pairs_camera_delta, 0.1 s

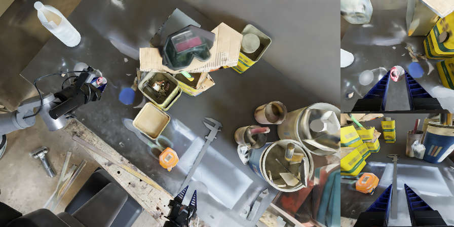R 91 328 1002, 43 -74 52, 87 49 -3, 36. L -300 -140 1013, 41 -50 76, 79 61 -4, 41. Camera 1133, 1 -8 -100

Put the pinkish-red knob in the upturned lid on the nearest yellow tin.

R: position x=+0 y=+0 z=+0 rotation rx=+0.0 ry=+0.0 rz=+0.1 grip=+1 | L: position x=+51 y=+41 z=-27 rotation rx=-0.1 ry=+1.0 rz=+4.9 grip=-41
